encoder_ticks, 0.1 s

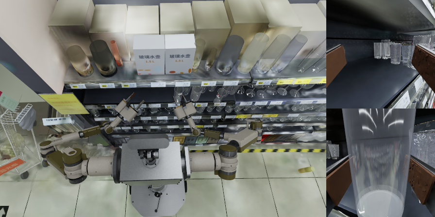R joints -51 41 -106 102 -56 -51, 527 -186 78, 91 37 18, 38 -93 0, 61. L joints 42 39 -108 96 40 -152, 491 104 133, 69 -68 24, -70 -71 0, 84. Camera -161 -48 1230, 46 -2 -89, -4 -100 0
1472,2518,840,3203,1406,1468,61,2520,2491,822,3144,2501,323,84

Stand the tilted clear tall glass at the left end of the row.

1488,2494,836,3166,1446,1515,20,2520,2491,822,3144,2501,323,84
